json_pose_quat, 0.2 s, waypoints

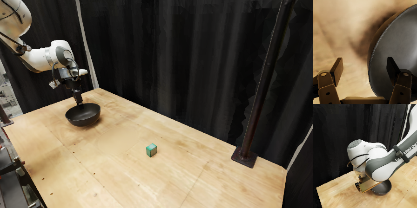R 526 341 50, -4 -26 -96, -17 -95 26, 68. Camera 296 -504 489, 61 63 -49, 71 -70 -2
{"arm": {"position": [0.526, 0.341, 0.050], "rotation": [0.132, 0.987, -0.086, -0.011], "gripper": 0.068}}

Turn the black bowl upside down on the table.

{"arm": {"position": [0.523, 0.338, 0.049], "rotation": [0.126, 0.988, -0.084, -0.010]}}
